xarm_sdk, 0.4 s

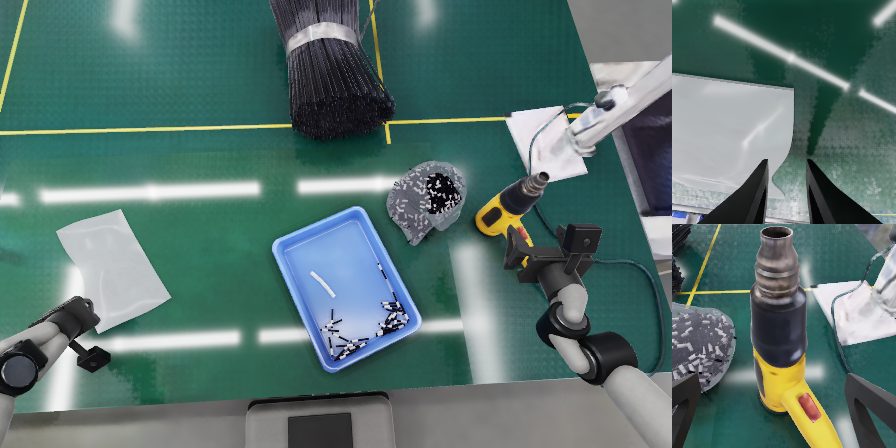R 519 -423 200, 91 -7 -40, -8 -100 0, 89. L 473 474 16, 50 17 -85, -46 88 -10, 23. Camera 340 -22 852, 32 -6 -95, -8 -100 3
right.set_servo_cartesian([519.0, -423.4, 200.5, 179.7, -66.4, -4.3])
right.set_gripper_position(837)
left.set_servo_cartesian([472.8, 474.3, 15.9, -173.5, 30.9, -149.1])
left.set_gripper_position(221)

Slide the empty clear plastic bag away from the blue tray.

right.set_gripper_position(848)
left.set_servo_cartesian([473.3, 446.7, 12.3, -173.0, 30.5, -148.5])
left.set_gripper_position(229)
